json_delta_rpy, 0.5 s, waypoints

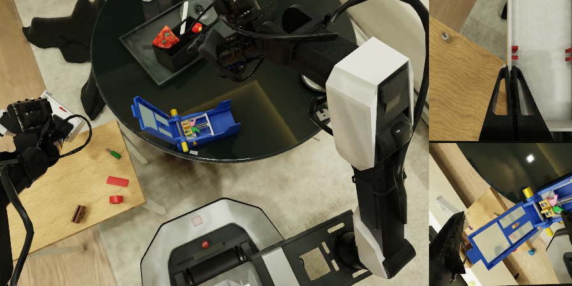R 505 -160 247, 49 42 -77, -53 -56 -64, 85. L 555 250 120, 66 20 -73, 50 -84 22, 3. Camera 157 -33 742, 31 -13 -94, -39 -92 0

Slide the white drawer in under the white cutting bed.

{"right": {"position": {"x": 0.6, "y": 2.1, "z": -1.9}, "rotation": {"roll": 0.3, "pitch": 0.2, "yaw": -0.1}, "grip": 0.85}, "left": {"position": {"x": 68.8, "y": -89.8, "z": 100.9}, "rotation": {"roll": 20.9, "pitch": -7.5, "yaw": -36.9}, "grip": 0.00}}
